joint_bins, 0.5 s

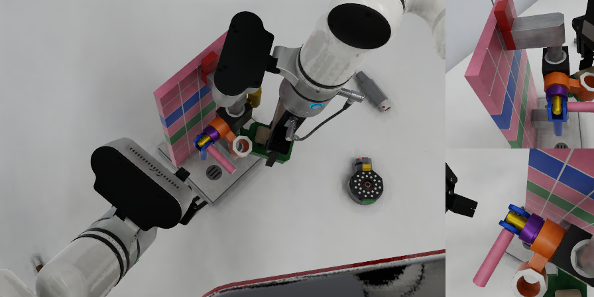R joints 64 99 -130 -67 67 76 -11, 363 -59 152, 6 14 -99, 91 -41 -1, 23. L joints -5 -103 134 119 -8 -55 -6, 317 76 172, 57 -39 -73, -70 -69 -18, 0. Camera 100 55 831, 35 -6 -93, -16 -99 0

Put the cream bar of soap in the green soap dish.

127 131 127 132 127 125 126 0 128 128 128 128 128 128 128 0
